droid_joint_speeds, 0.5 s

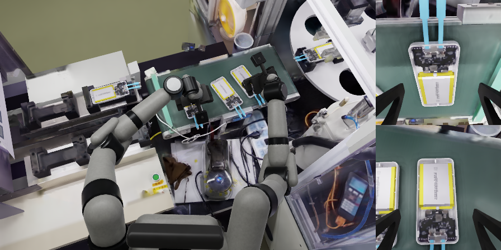R joints -26 24 -1 -88 -11 56 -55, 631 -280 249, 55 31 -78, 51 -86 1, 89. L joints -49 9 -47 -78 -51 -25 -90, 524 -37 241, 15 7 -99, -32 95 2, 89. Camera -49 -10 1336, 40 -1 -92, 2 -100 2

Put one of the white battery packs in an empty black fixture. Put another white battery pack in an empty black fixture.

[0.00, 0.00, 0.00, 0.00, 0.01, 0.00, 0.00, 0.01, 0.00, 0.02, -0.02, 0.01, 0.00, 0.00, 0.05, 0.01]
